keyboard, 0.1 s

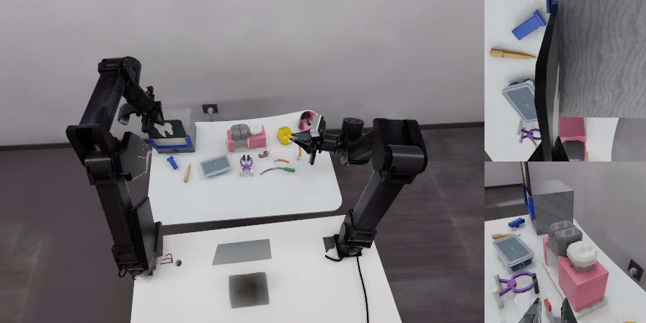R 165 770 489, -94 16 31, 31 0 95, 14. L -279 717 521, 27 96 1, -4 0 100, 4. Camera 931, -1 89 46, 100 2 0

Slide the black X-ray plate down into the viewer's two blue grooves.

L> f4 x4
